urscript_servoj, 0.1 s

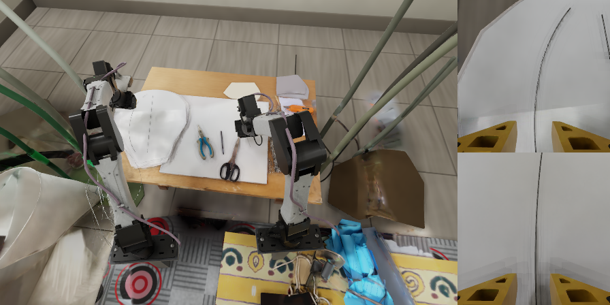R joints 14 107 59 -9 5 7, 428 -132 37, 55 6 -83, 10 -99 0, 20. L joints 14 138 119 -45 10 20, 564 338 71, 47 -5 -88, -14 -99 -2, 22. Camera -189 -33 878, 52 -2 -85, -6 -100 -1
servoj([0.2528, 1.8665, 1.0336, -0.1515, 0.0843, 0.1243]) # right
rq_move(200) # right
servoj([0.2357, 2.4033, 2.0837, -0.7870, 0.1719, 0.3425]) # left
rq_move(196) # left

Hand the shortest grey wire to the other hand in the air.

servoj([0.2465, 1.9055, 1.0282, -0.1551, 0.0732, 0.1023]) # right
rq_move(201) # right
rq_move(195) # left
